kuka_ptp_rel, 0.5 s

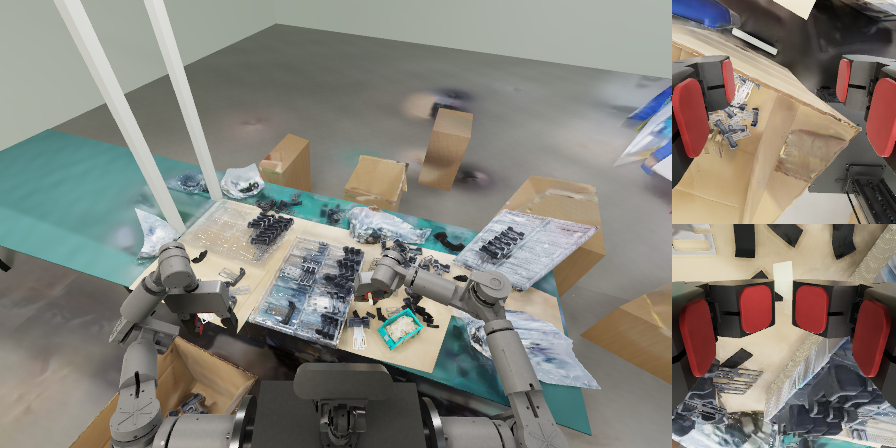R joints 5 94 -7 -58 -94 -78 55, 585 -158 63, 26 4 -96, -13 99 0, 2. L joints -148 -61 125 -111 -73 133 -66, 380 432 157, -1 -1 -100, 1 -100 1, 106. Camera -116 28 1238, 70 -2 -71, 0 -100 3

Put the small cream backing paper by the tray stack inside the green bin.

R: PTP_REL {A1 3.50, A2 -3.75, A3 1.03, A4 -4.75, A5 2.74, A6 -2.24, A7 -2.01}
R: GRIP(0.0)
